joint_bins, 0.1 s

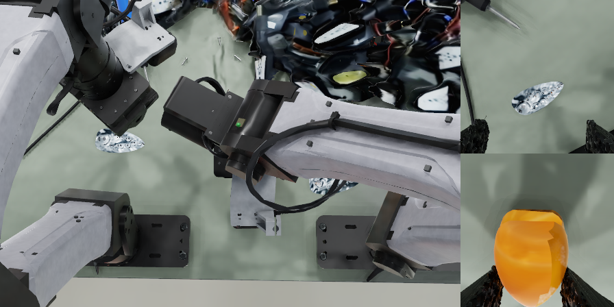R joints 64 80 38 -43 9 -118, 119 -2 31, 18 1 -98, -1 100 0, 40. L joints -4 68 47 -69 0 36, 170 173 99, 0 1 -100, -66 -75 0, 66. Camera -36 2 704, 22 4 -97, 1 -100 -4

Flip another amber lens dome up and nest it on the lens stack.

129 127 129 127 130 128 102 128 128 128 128 128 128 180
